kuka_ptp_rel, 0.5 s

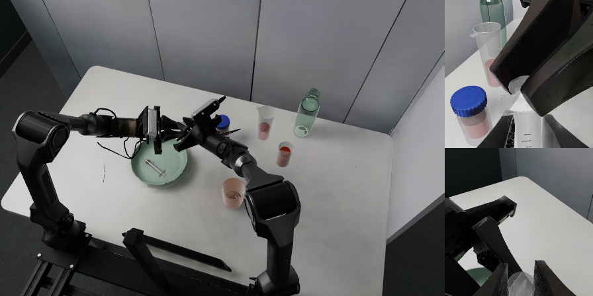R joints 35 106 -60 -53 -31 43, 363 61 225, 46 83 -32, 86 -50 -6, 17. L joints -7 107 -45 72 -61 -34, 361 73 186, 39 -88 -28, -91 -41 1, 16. Camera -209 -231 1119, 50 15 -85, 29 -96 0

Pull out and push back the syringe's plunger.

R: PTP_REL {A1 0.06, A2 0.30, A3 0.13, A4 0.72, A5 -0.59, A6 -0.63}
R: GRIP(33.9)
L: PTP_REL {A1 -0.09, A2 -0.12, A3 0.08, A4 0.08, A5 0.10, A6 0.06}
L: GRIP(0.0)
